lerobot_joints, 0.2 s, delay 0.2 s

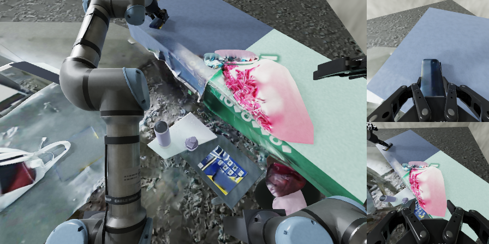R joints -71 -52 -112 -77 81 16, 370 -363 593, 50 1 -87, 1 -100 -1, 87. L joints -89 -152 -27 -62 77 22, 983 127 357, 47 -22 -86, -42 -91 0, 62. Camera 73 9 917, 46 -1 -89, -1 -100 0
{"right_j1.pos": -71.4, "right_j2.pos": -52.3, "right_j3.pos": -111.8, "right_j4.pos": -77.4, "right_j5.pos": 81.5, "right_j6.pos": 15.6, "right_grip.pos": 100, "left_j1.pos": -89.2, "left_j2.pos": -152.2, "left_j3.pos": -27.2, "left_j4.pos": -62.3, "left_j5.pos": 77.3, "left_j6.pos": 22.2, "left_grip.pos": 71}

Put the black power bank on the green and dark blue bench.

{"right_j1.pos": -71.4, "right_j2.pos": -52.3, "right_j3.pos": -111.8, "right_j4.pos": -77.4, "right_j5.pos": 81.5, "right_j6.pos": 15.6, "right_grip.pos": 100, "left_j1.pos": -89.0, "left_j2.pos": -152.3, "left_j3.pos": -26.9, "left_j4.pos": -62.5, "left_j5.pos": 77.3, "left_j6.pos": 22.3, "left_grip.pos": 25}
